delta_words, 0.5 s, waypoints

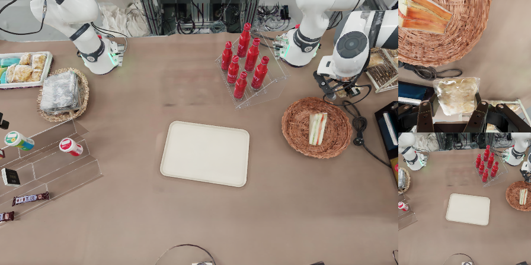R 567 763 494, 48 86 15, -30 0 95, 55. Camera 950, -3 93 37, 100 4 0

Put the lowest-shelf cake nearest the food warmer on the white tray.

R left 191 down 3 near 97 tipaway 1 cw 8 tipright 2 close 1
